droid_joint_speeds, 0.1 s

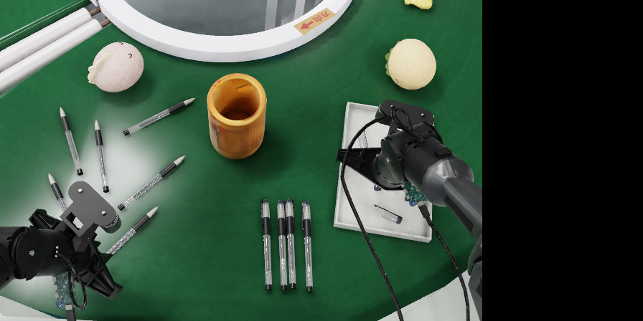R joints 9 109 -65 -12 36 38, 393 -253 39, 29 -9 -95, 31 95 0, 24. L joints -18 83 -35 -18 29 40, 256 190 56, 29 -24 -93, 67 74 2, 20. Camera 7 -9 850, 45 -1 -89, 0 -100 2

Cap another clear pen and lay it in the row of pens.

[0.02, 0.02, 0.02, 0.02, 0.01, -0.04, 0.69, 0.02, 0.06, 0.07, -0.11, -0.14, 0.13, 0.76]
